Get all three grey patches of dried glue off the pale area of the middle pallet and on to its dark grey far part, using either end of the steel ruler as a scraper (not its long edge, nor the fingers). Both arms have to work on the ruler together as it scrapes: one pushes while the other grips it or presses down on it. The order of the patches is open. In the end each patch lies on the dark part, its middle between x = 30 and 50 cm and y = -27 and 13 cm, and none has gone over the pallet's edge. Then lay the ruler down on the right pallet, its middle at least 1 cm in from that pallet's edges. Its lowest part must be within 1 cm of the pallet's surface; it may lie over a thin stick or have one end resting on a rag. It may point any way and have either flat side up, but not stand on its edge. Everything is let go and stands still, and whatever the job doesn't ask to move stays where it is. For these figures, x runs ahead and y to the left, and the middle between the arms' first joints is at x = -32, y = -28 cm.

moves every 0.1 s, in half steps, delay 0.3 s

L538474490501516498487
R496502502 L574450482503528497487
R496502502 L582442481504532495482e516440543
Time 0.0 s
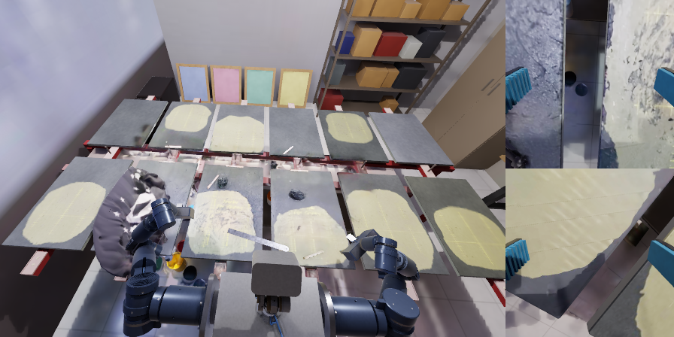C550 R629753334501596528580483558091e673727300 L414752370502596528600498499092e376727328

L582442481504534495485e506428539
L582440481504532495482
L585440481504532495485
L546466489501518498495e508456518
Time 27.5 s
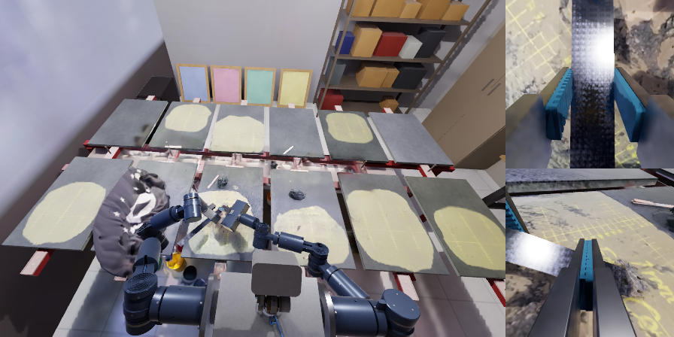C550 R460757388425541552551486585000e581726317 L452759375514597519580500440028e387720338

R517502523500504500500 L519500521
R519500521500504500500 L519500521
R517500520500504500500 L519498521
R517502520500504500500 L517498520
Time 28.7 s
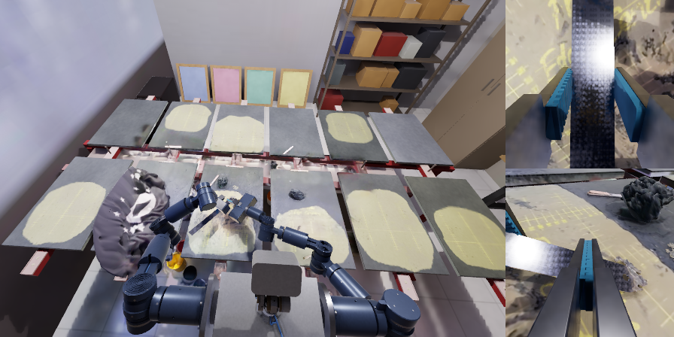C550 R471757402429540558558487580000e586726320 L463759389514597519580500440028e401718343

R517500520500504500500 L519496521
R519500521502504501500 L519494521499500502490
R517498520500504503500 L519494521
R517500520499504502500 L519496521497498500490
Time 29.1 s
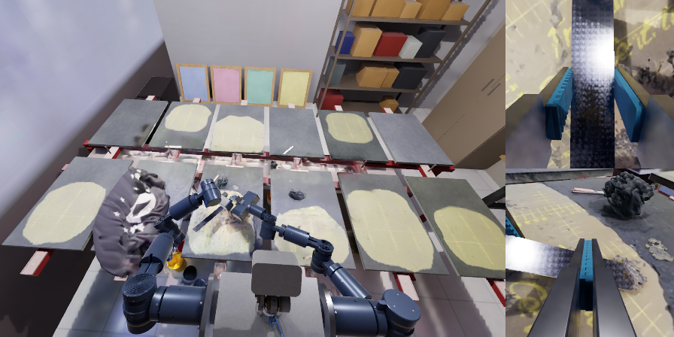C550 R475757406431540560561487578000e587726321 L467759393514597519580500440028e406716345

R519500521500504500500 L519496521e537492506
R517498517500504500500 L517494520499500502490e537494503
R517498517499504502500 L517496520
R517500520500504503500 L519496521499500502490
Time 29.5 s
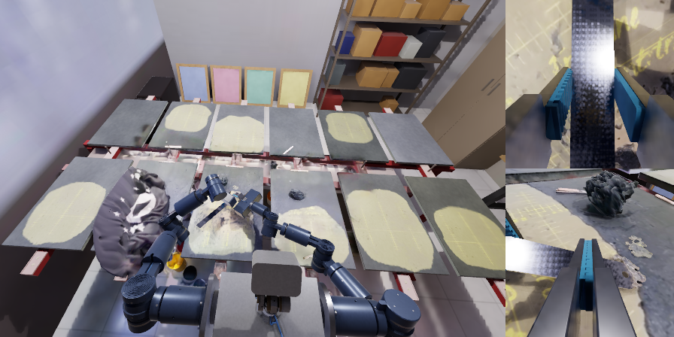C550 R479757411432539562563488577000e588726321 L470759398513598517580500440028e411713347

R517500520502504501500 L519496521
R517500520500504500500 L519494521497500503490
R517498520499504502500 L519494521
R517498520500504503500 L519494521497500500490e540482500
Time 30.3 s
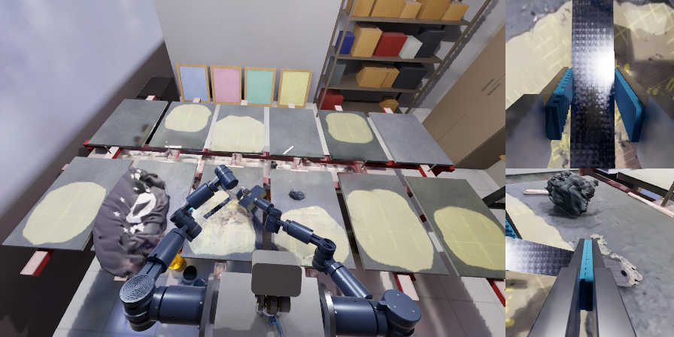C550 R486756419435537566568489572000e589726322 L478757407511598514580500440028e426705348

R487498481 L486498483
R487500484501496498500 L486504483501500498490
R487502481501494498500 L484508481505498497490e479550490
R487502481 L484508481505500497490e482552487
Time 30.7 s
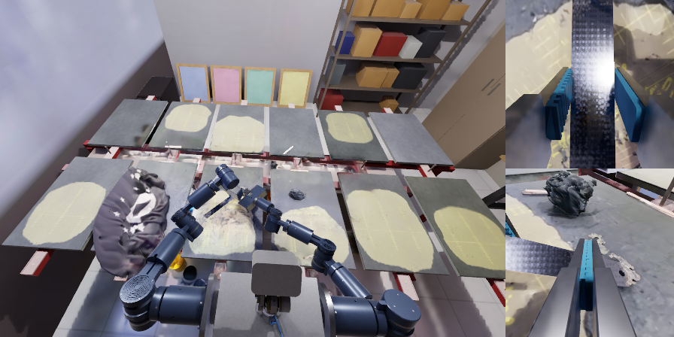C550 R486756418436538566568489572000e590726322 L477757406510599514580500440028e426706348

R487502484500498497500 L489508482504500495490
R489502485 L489508485505498497490
R490502487500496497500 L488508487
R492502488 L489506488503500497490
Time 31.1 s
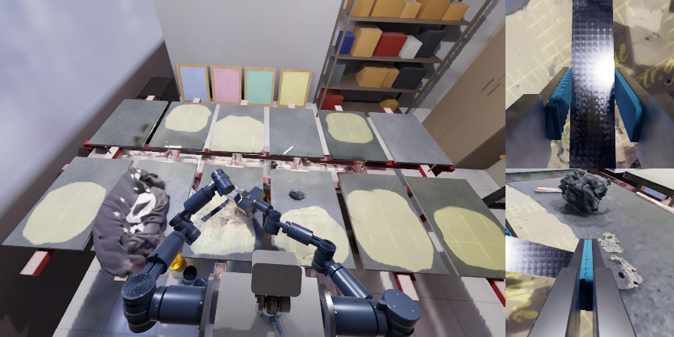C550 R484756415434539565566488574000e590727322 L475757402513598517580500439028e422714346

R492500491 L492504491
R508476488504498498500 L500488482510488495490
R520452486508498499500 L509468471515476492490
R517472496 L506482481507486495490
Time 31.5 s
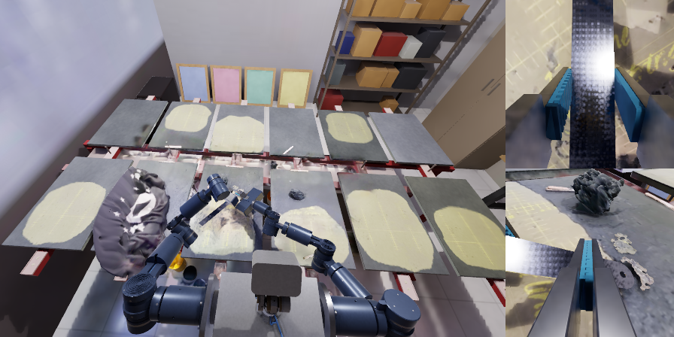C550 R482757412434540563564487575000e590727322 L473758399515597520580500440028e418719345

R506494500 L501498496
hold
hold
hold
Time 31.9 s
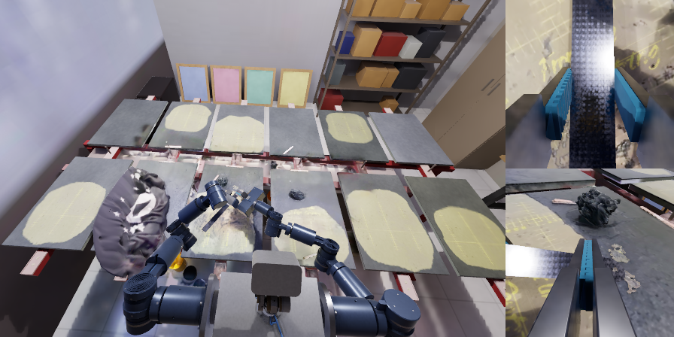C550 R483750410433538564563484576000e594728323 L474754395516595528586500449028e417723343

hold
R491506495498498499500 L494502498497502503490
R481512489 L488504492493506505490
R478512486498496499500 L485504493492506503490
R478510486 L487506494492504503490
R481510489497498500500 L487506494493504505490
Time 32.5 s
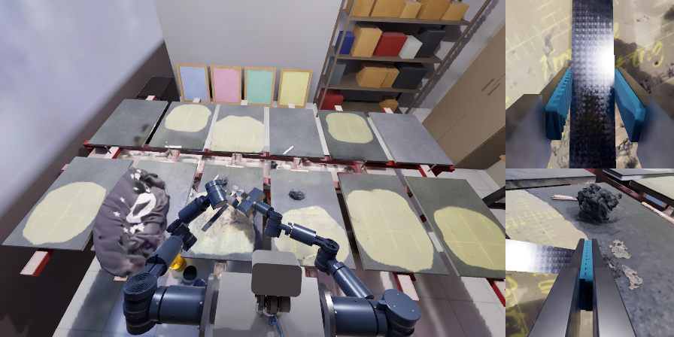C550 R483752409433538563563485576000e593728323 L473755395515595526585500448028e417723343

R488518492496498499500 L494510498
R498526499495500496500 L500516503
R500516500 L502512501
R500506500 L502504501
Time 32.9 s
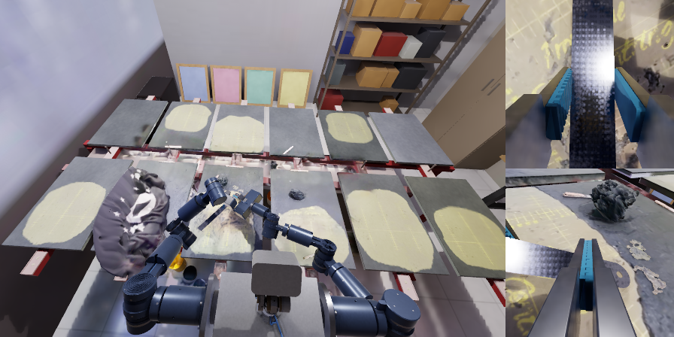C550 R478755406432540561561486578000e590727322 L470756393513597520583500445028e417722344

R502504501 L502500504
R506502511502502501500 L508498512
R513500519 L513496522497500500490
R516500522499504502500 L514496523496500502490
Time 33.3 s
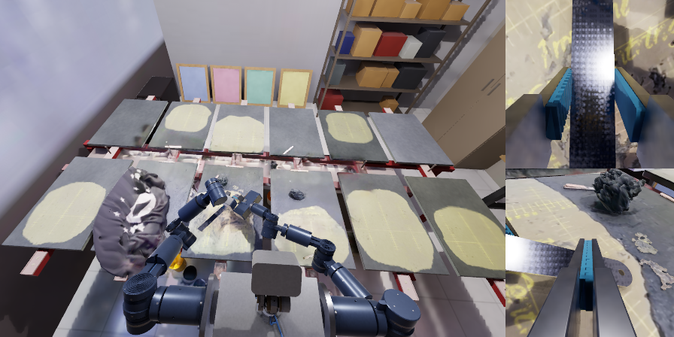C550 R478757407432542561561486578000e589727322 L470758393513597519583500445028e417721344

R514500523499506504500 L517494523
R513498522 L516494522499500502490
R514498520500504503500 L514496523
R514498520 L516494524499500502490
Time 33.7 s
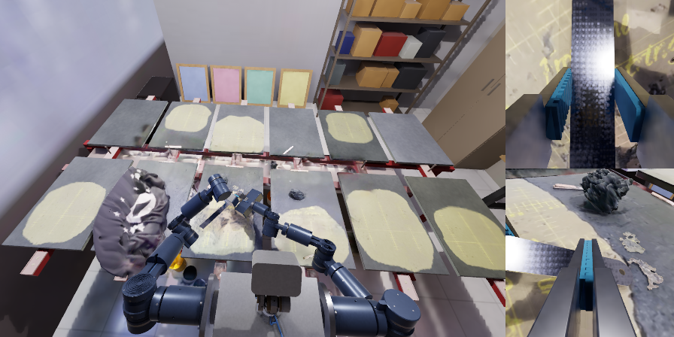C550 R481757411433540563563486576000e590727322 L473758397512598517583500444028e420718345

R514500520500504503500 L516494524
R514500523500506503500 L516496524499500502490
R513500522500504503500 L517496523
R514500520500504503500 L516494522497500500490
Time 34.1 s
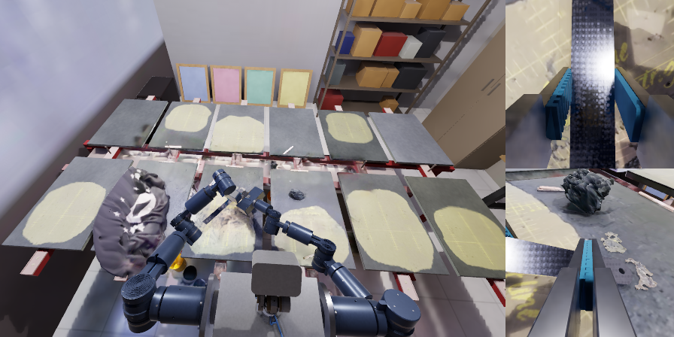C550 R484756415434539565566488574000e590726322 L476758402510598516583500444028e425712346

R502496501500500500500 L502496501
R489494482500496497500 L490494484e498522496
R487496481 L487498481e500526494
R489500482500496497500 L487504481503500500490
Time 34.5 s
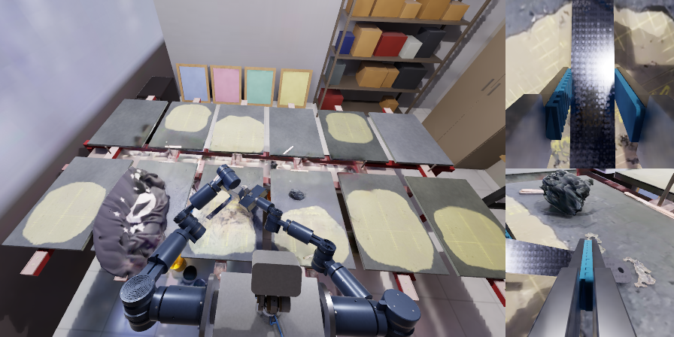C550 R487756419436537567568489572000e590726322 L478757406510599514583500445028e429707347

R487502481 L487508481504500498490
R489502482500496497500 L487510481505500497490
R489504482 L486508483505500497490
R490502484 L487508484503500497490
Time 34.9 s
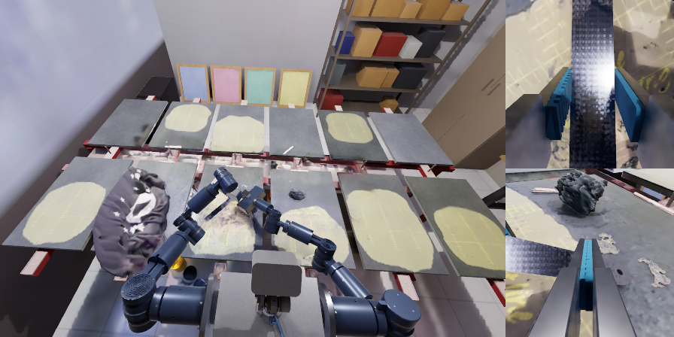C550 R484756416435539565566488574000e590726322 L476757402511598515583500444028e427713346

R490502487501496498500 L490506487503498497490
R492502488 L492506488504498498490
R494500489 L492506491504500498490
R508476488504498498500 L501488480510488495490
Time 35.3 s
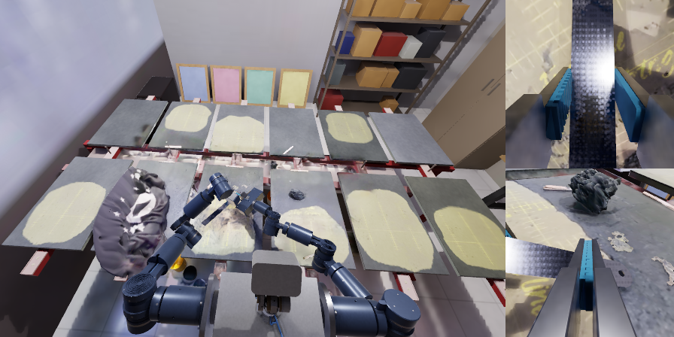C550 R482756412434540564565487575000e590727322 L474758399513597519583500444028e422720344

R520452486507498498500 L510470469515476492490
R515470495 L507482482507486495490
R504494501 L501498496
hold
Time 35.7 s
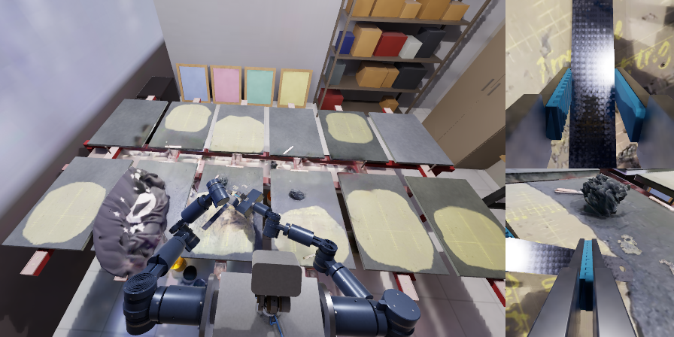C550 R483752408433539563563485576000e592728322 L474755394515595528588500452028e421725342

hold
hold
R499502492500498497500 L499500489500496500490
R500504482 L498502477500492500490
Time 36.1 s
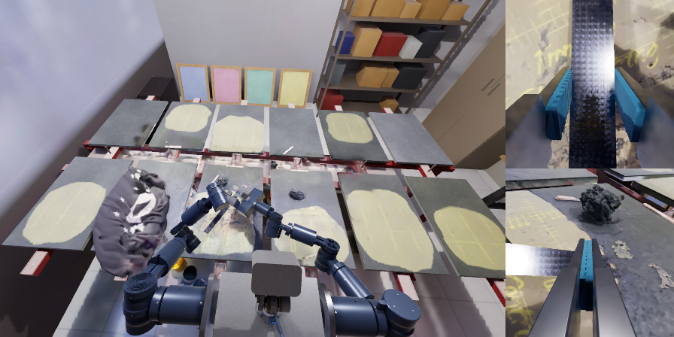C550 R483751408433539563563485576000e595728323 L474755394515595528589500454028e421727341

R501504480498498496500 L498506475500490500490
R500506482498496496500 L499506473500490500490
R500506482498496496500 L498504472500490500490
R501504480500498494500 L498504472500490500490e489502501
R500504482500498494500 L499504473500490500490e485498503
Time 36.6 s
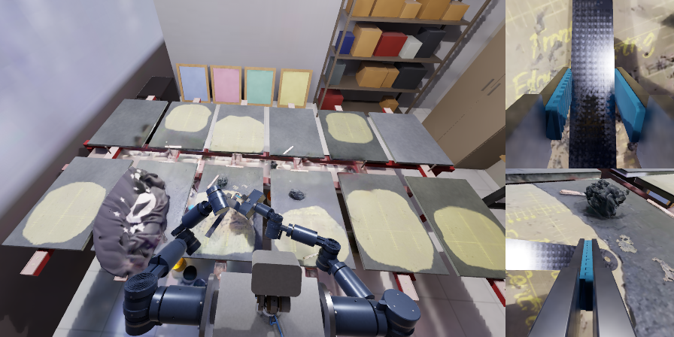C550 R483752405433541562561483577000e596728323 L474755389513595529591500459028e422728340

R496504480498496496500 L495502475502494501490
R494502479 L494502474500494500490
R495504478497498497500 L494504474500494500490
R494504476 L494504474500496500490e483498501
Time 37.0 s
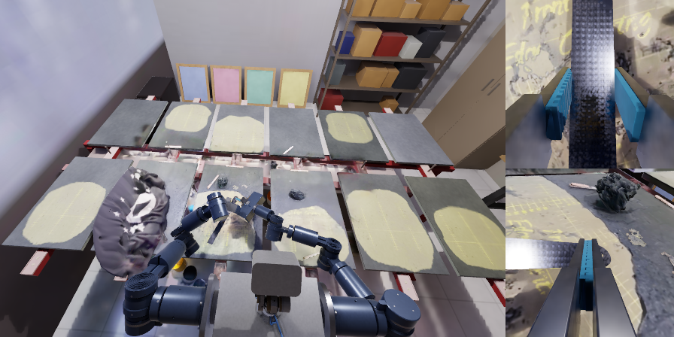C550 R483753400433544559558482579000e597728324 L474756382511595530594500466028e421730340

R493502478497496497500 L494502474500494500490e479494506
R493502478 L492502475
R496502483e498506496 L496502480500496500490
R492502482498496499500 L493502484497498500490
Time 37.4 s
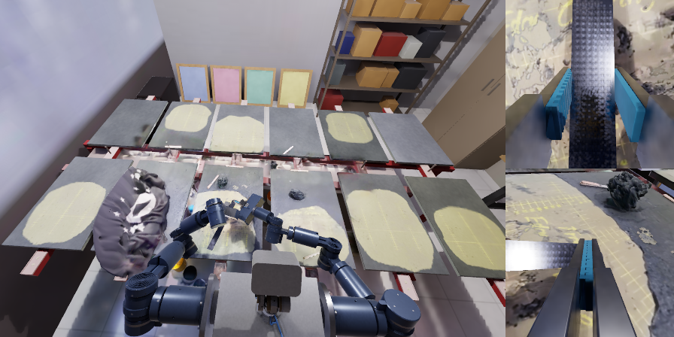C550 R482754395433547557556482581000e597728324 L472756376510595531596500471028e420732339

R487500478 L490500481e481486507
R486498477498496499500 L491498479496500502490e477480512
R484498476 L489496482
R484498476500496500500 L490496481496500502490
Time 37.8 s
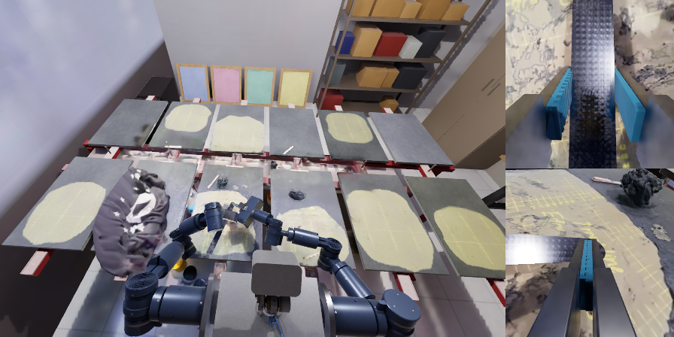C550 R480754391432548555554482582000e597728324 L470757372509595530596500472028e418732339

R484498476501494498500 L490498481
R486500477 L490498481496502502490e475480510
R484500476498496499500 L490498481e467472514
R484498476 L489496482497502500490
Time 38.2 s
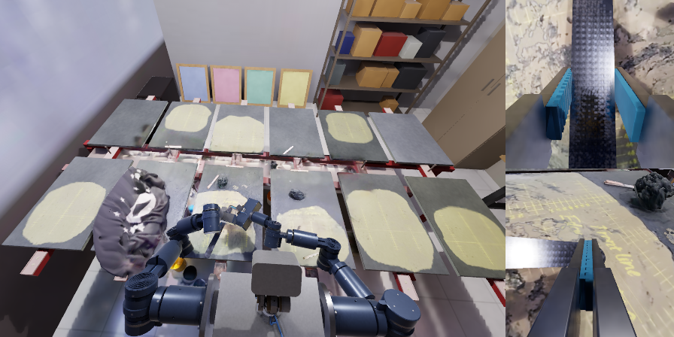C550 R477753386431549553552482584000e596728323 L468756368508596528596500472028e415729340

R486498477498496499500 L489498480496502502490
R486498477498494499500 L487496478496502502490
R487500475 L487496478496504502490e469474508
R487498475500496500500 L487498481496502502490e463468513
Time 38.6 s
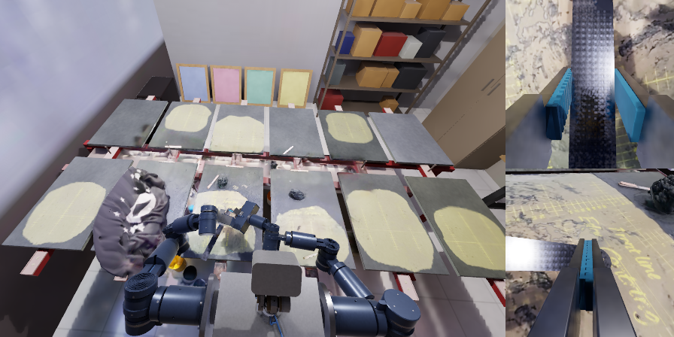C550 R474754382430550551549482585000e594728323 L467756364507597525596500471028e411727341

R484498476500494500500 L486498483496502502490
R484498476 L487496481496504502490
R489498482500498500500 L492498485
R490500484500496500500 L492498485497502500490e474478506
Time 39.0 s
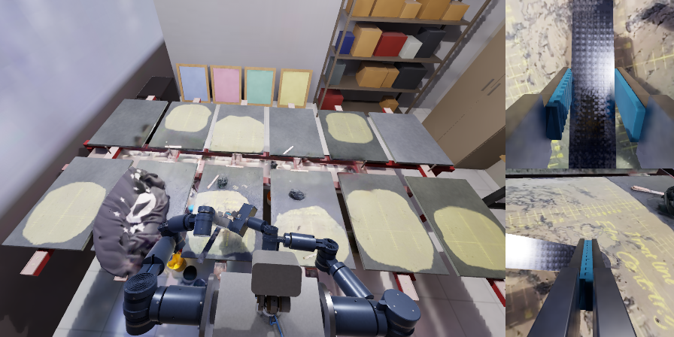C550 R471753377428550549546482587000e593727323 L464755359507598521595500469028e407723343

R487500478498496499500 L487498481494502500490e468472507
R484498476500496497500 L484496481496504502490
R484498476501494498500 L486496480
R486498477 L486496480496502502490
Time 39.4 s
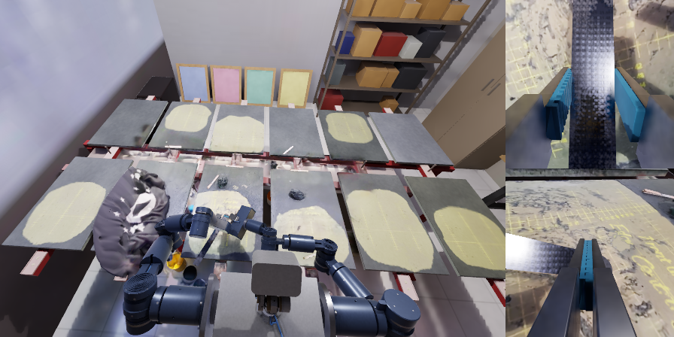C550 R469753372427550547544482588000e591727322 L461754356506598518594500467028e404721343

R486498477500496500500 L486498480496504502490e477480502
R484498476 L486498480496504502490e473476503
R484498476500496500500 L486496480496504502490
R484498476498494499500 L489496480496504502490
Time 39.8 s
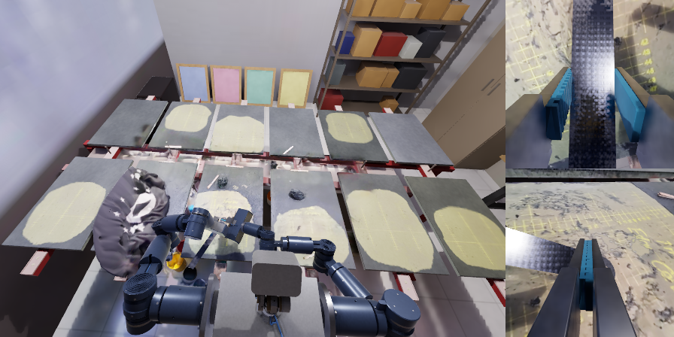C550 R465753367426551544541482589000e589727321 L459754351506599515593500464028e401719343

R486498477 L486498480496504502490
R484498476500496500500 L486498480496504502490
R484498476500494500500 L487498478e482484500
R487498475 L486496480496502502490e480480501
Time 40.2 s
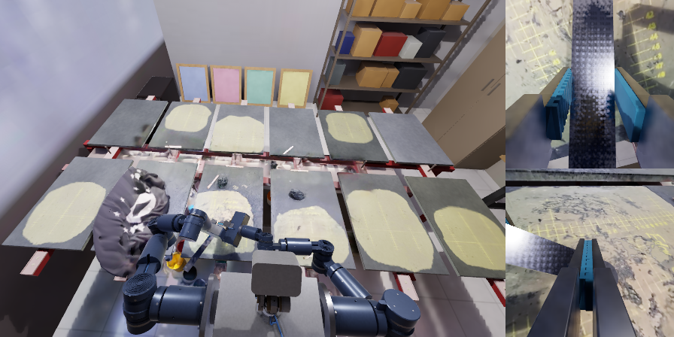C550 R462753362425552541538483591000e587727321 L456753346505599512592500461028e398716344

R486498477500496500500 L486496483496504502490
R492512488 L495508490
R497524497498500496500 L502518501
R500518500 L500514503
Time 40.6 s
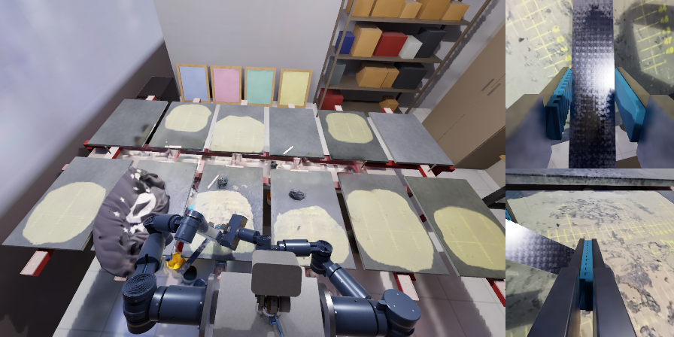C550 R458752356424552539535482592000e585726320 L452752341504600509591500458028e395714343

R500508500 L500504503
R500506503 L502500504
R505502512 L505500512
R510500519500502500500 L509500521
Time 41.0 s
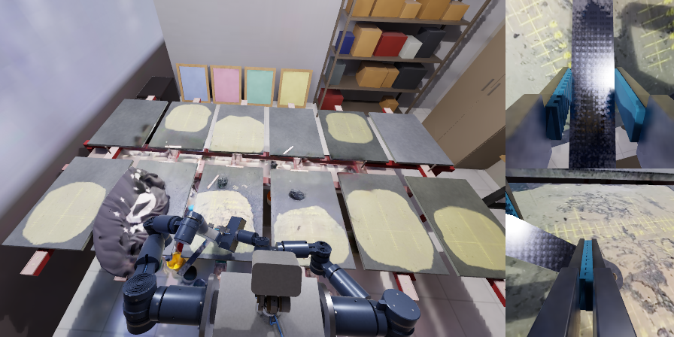C550 R458755356424553538534482592000e584726319 L452755342504600508591500458028e394716343

R512500523500504500500 L512502523
R510500525500504500500 L510502525
R510502525499504502500 L510502525501500498490
R512502526499506502500 L512500526
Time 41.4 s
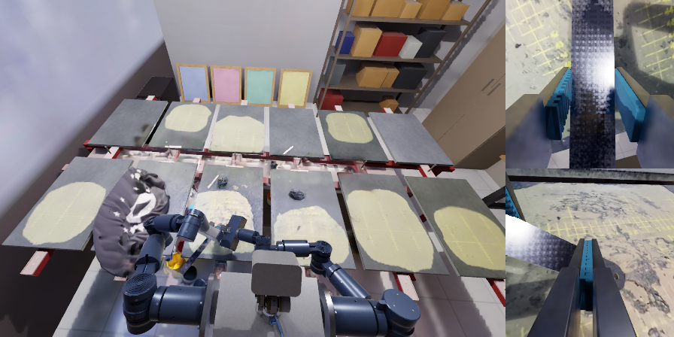C550 R459755359425553539535482592000e585726320 L453755345503600508591500458028e395716343

R507500514 L508500515
R504502514 L503502515504506498490
R507502522502502501500 L502504525505512497490
R508502525502504501500 L503506527505512497490
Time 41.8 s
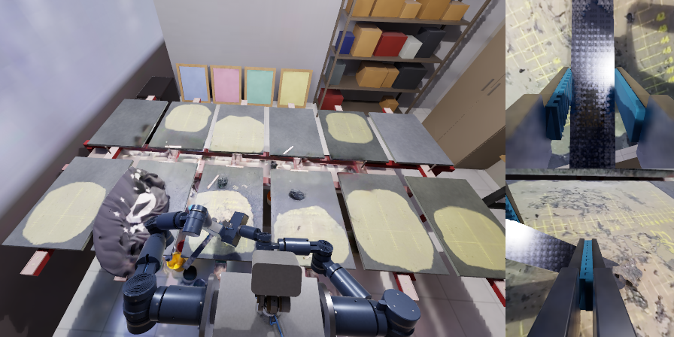C550 R461755363426553541538483591000e586726320 L455755350504600508591500458028e396715343

R506502518 L503504518504508498490
R506502518502502501500 L501504520504510498490e502516494
R507504522502504501500 L502504525504512498490e501518493
R509504523500504500500 L503506527504512498490
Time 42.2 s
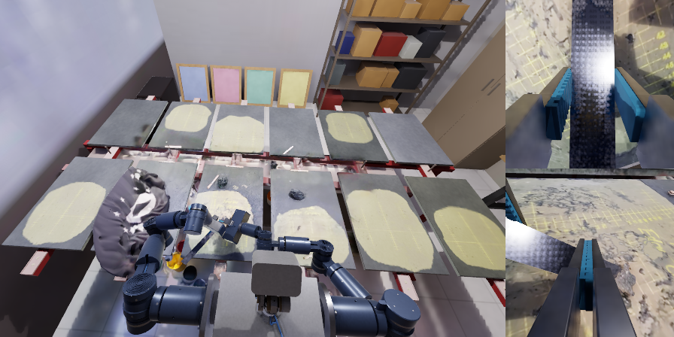C550 R462756368426552543540482590000e587726321 L456756354507599512587500451028e394716342

R506502518 L501504520503508497490
R507502516499504502500 L506504518503502497490
R513502522 L513504522505502497490
R516504522502504501500 L514504523505502497490e515520497
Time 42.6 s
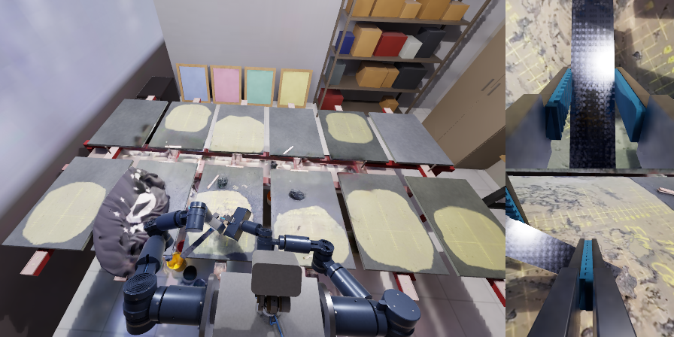C550 R464756372427551545542482589000e588726321 L457757359509599514583500443028e394719342

R517504523 L514504523504502495490e520524496
R514504523500504500500 L514506523504502495490
R514502523 L514506523504502498490
R511502515500504500500 L510504516
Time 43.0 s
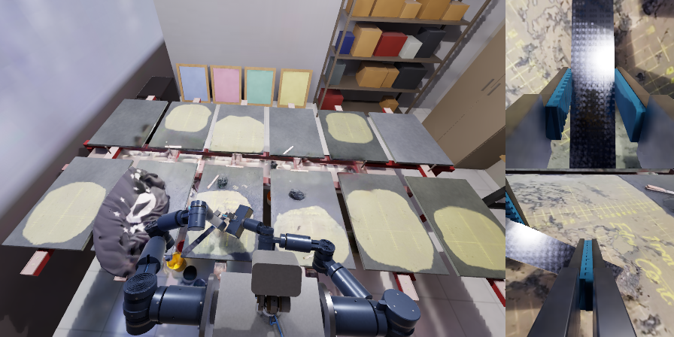C550 R467757377428550547545482588000e589727321 L460758364512598517581500442028e395721341

R511502515 L511500515e517514499
R514502520500504500500 L514500520501500498490e523514498
R514500523 L517500523
R516500522502504501500 L514500523
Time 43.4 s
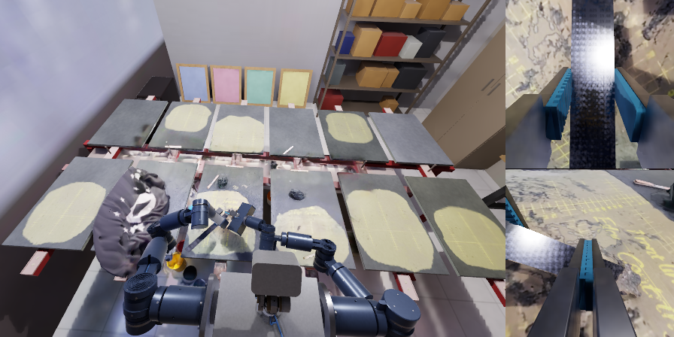C550 R470757381429550549547482586000e591727322 L462759369513597519581500441028e397722341

R517502523 L514500523501502498490
R516502522500504500500 L516500524e521508500
R511500515 L513500516e523512498
R511500515500504500500 L512500513
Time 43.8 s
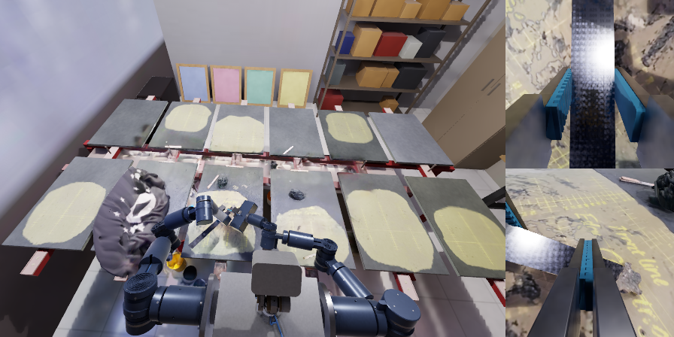C550 R473757386430550552550482585000e592727322 L465759374514597519580500440028e402723341

R514500520 L514500520
R516500522502504501500 L517498523
R517500523 L517498523
R517502523500504500500 L517498523
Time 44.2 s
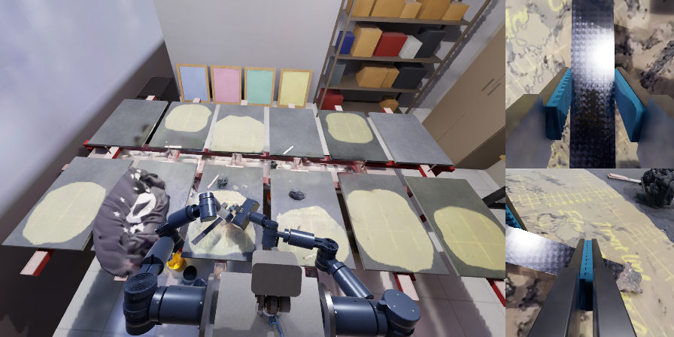C550 R476757390432550553552482583000e593727323 L468759377515597519580500440028e405724342

R517500523 L517498523e524502502
R514500517500504500500 L514498517e523504501
R513500516 L514500517
R514500520502504501500 L516500522
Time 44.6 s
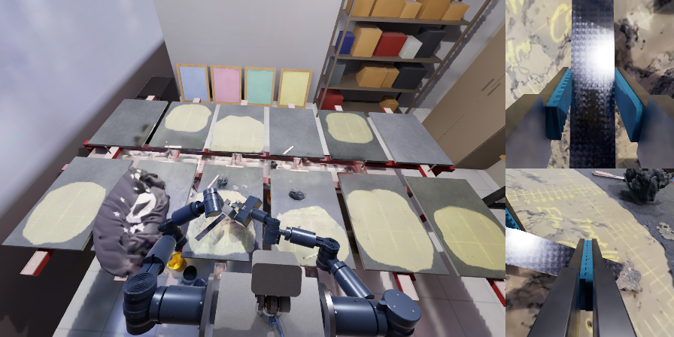C550 R479757395433549556554482582000e595727323 L471759382515597519580500440028e408722343

R517502523 L517498523
R516502522500504500500 L517498523
R516500522499504502500 L517498523
R516500522502504501500 L516498522
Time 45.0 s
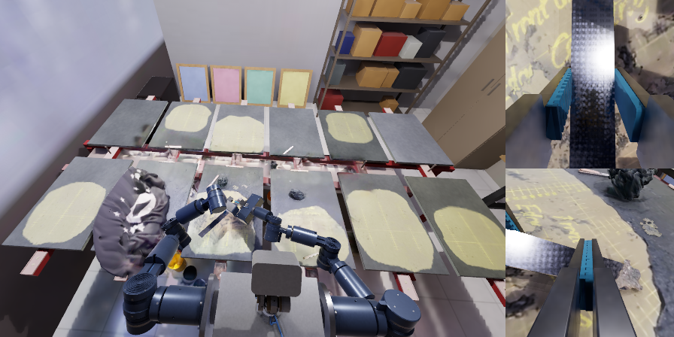C550 R483757399434548558557482580000e596727324 L475759386515597519580500440028e413721344

R513500516 L513498516
R513500516500504500500 L514498517
R516500519 L516496522e529490504
R516498522502504501500 L517496523499500502490e533488502
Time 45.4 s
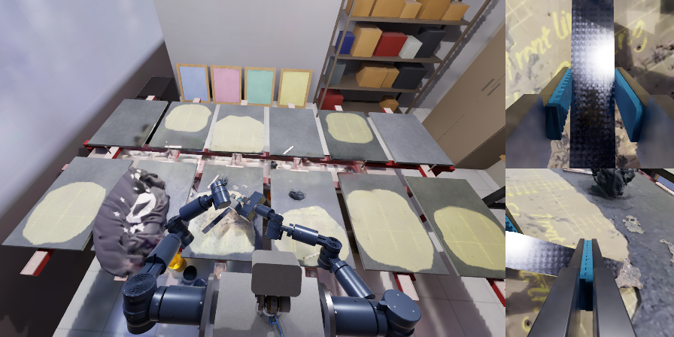C550 R486757404436548560559481578000e597727324 L478759391514597519580500441028e417718345

R516498522 L519496521
R517500520500504503500 L519496521497500503490
R516498522 L517496523
R513500519500502500500 L516494519
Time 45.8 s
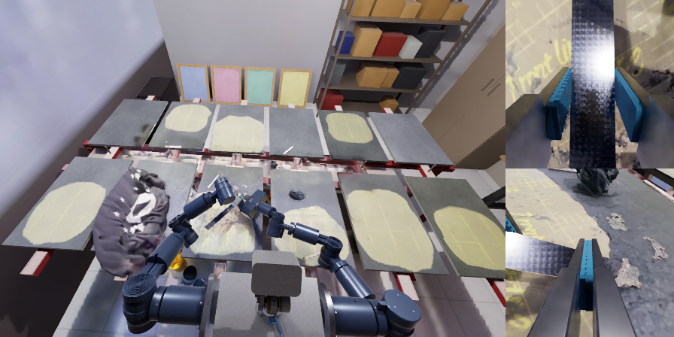C550 R490757408437547562562481576000e598726325 L482759396514597519580500440028e422715346

R514500517502504501500 L514494517497500500490
R516498519502504501500 L517494520
R517500520499504502500 L517494523499500502490
R516498522500504503500 L517496523e542476497
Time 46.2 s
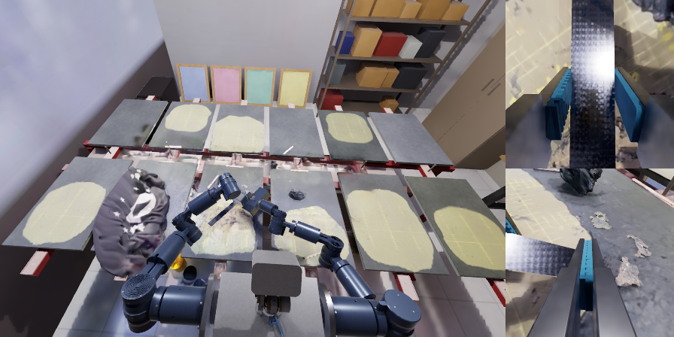C550 R493757412438546564564482575000e599726325 L484758400512598517580500441028e427711347

R516498522502504501500 L519494521499500502490e544474495
R516500522500506503500 L519494521496500502490
R516500519 L519494521
R500496500 L502496501
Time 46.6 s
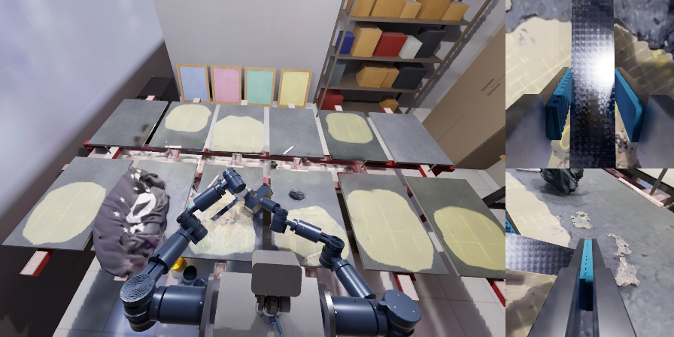C550 R496756417440545566566482573000e600726325 L488758404511598515580500440028e433705347

R487494484500496497500 L489496482499500502490
R489498482 L487500481e493522499
R487500484500498500500 L487502484501500498490
R486502483498496499500 L484508481505500497490
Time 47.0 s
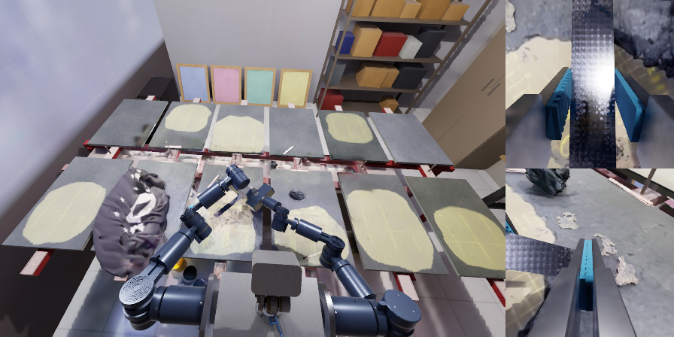C550 R498756419440544567568483572000e600726325 L489757406510598514580500440028e437701346

R486502480 L483510480507500495490
R486502480501496498500 L484510478507500495490
R484504478 L483512477505500497490
R486502483498496499500 L484512481504500495490
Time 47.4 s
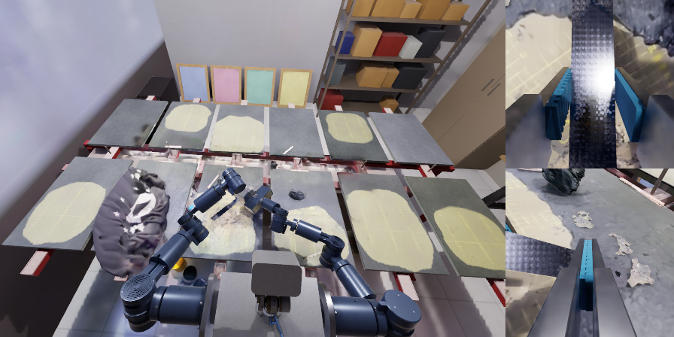C550 R496756415440546565566482573000e600726325 L487757402513598516580500440028e433709346

R502466486503498503500 L493476481508492494490e492528491
R516428487509500508500 L500444476511484494490e505514494
R524420500511502509500 L510436485511482494490
R526418509509504511500 L520434499511482494490
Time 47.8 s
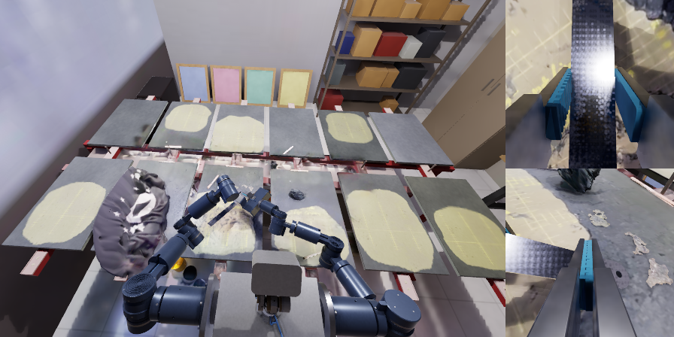C550 R493755411438546564564482575000e600727325 L484757398516596521581500441028e427717345

R528424516511506509500e515510497 L526438507512482495490
R531430519511506509500e511512496 L529444509512484495490
R518464510505502507500 L517468504507492495490
R503492503 L503492500
